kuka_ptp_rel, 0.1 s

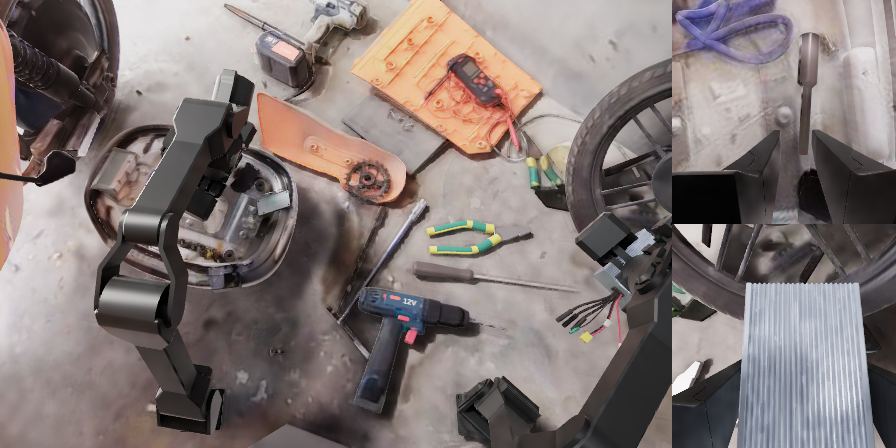R joints -42 67 59 -49 3 5, 214 -436 183, 37 -40 -84, -74 -67 0, 60. L joints -8 111 90 -63 -20 -75, 390 234 101, 13 33 -94, 93 -38 0, 19. Camera 32 1 853, 34 1 -94, 2 -100 -1

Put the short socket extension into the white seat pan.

R: GRIP(19.3)
L: PTP_REL {A1 -0.01, A2 0.16, A3 1.39, A4 -1.74, A5 -0.11, A6 -2.44}
